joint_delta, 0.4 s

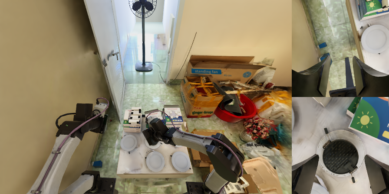R joints 48 100 58 -10 5 7, 286 -9 61, 48 41 -77, 64 -77 -2, 87. L joints -1 61 65 -55 7 12, 258 295 225, 63 -13 -77, -24 -97 -4, 43. Camera -77 23 837, 69 3 -72, 4 -100 0

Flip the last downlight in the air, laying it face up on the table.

R506506501517507498501 L505491511480519499499
